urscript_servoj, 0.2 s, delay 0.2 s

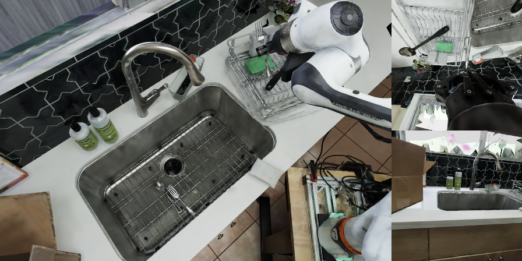R joints -35 -14 -16 -120 -19 142 19, 372 -506 544, 25 -53 -81, 87 49 -6, 5. Camera 549 121 1151, 3 -46 -89, -100 -8 1
servoj([-0.6089, -0.2360, -0.2791, -2.0975, -0.3251, 2.4844, 0.3279])
rq_move(241)

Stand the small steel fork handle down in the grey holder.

servoj([-0.7752, 0.0985, -0.3045, -1.8671, -0.8160, 2.7723, 1.0101])
rq_move(255)
